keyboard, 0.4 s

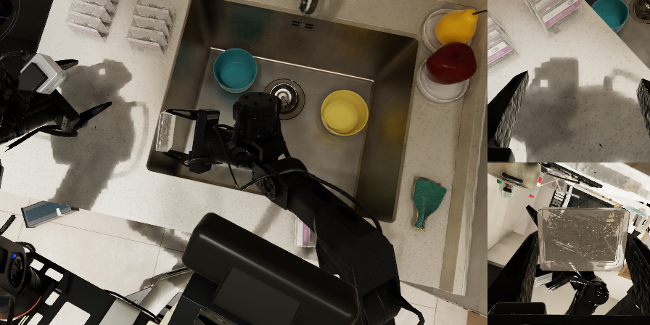R -132 617 152, -91 30 30, -17 38 -91, 66. L -271 589 230, 56 57 61, 66 14 -74, 88. Camera 903, 0 99 16, 100 0 0

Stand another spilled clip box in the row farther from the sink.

R> x12 L> d29 s35 i4 e16 j3
